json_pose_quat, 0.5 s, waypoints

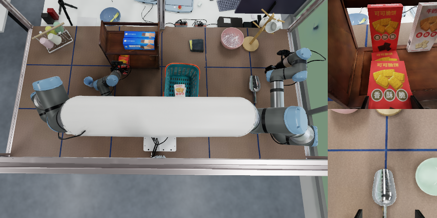R 445 -833 237, 2 13 -99, 0 -99 -13, 87. L 564 327 75, 70 -6 -71, -10 -100 -1, 75. Camera -152 -17 1611, 22 -1 -98, 0 -100 1
{"right": {"position": [0.445, -0.833, 0.237], "rotation": [0.064, -0.998, -0.002, -0.012], "gripper": 0.087}, "left": {"position": [0.564, 0.327, 0.075], "rotation": [0.016, 0.924, -0.046, 0.380], "gripper": 0.075}}

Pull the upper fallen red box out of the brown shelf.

{"left": {"position": [0.427, 0.399, 0.069], "rotation": [0.018, 0.925, -0.046, 0.376]}}
